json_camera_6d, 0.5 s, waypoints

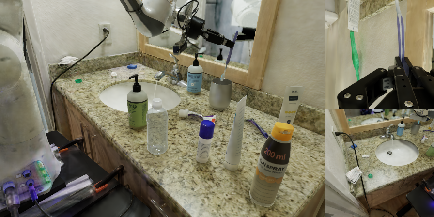R 240 -229 784, 89 45 -11, 31 -39 87, 9. Camera 400, 1 -89 -45
{"arm": {"position": [0.240, -0.229, 0.784], "rotation": [-0.345, 0.805, 0.483, 0.307, -0.389, 0.868], "gripper": 0.009}}

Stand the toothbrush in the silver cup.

{"arm": {"position": [0.242, -0.175, 0.816], "rotation": [-0.335, 0.810, 0.482, 0.319, -0.384, 0.867], "gripper": 0.000}}
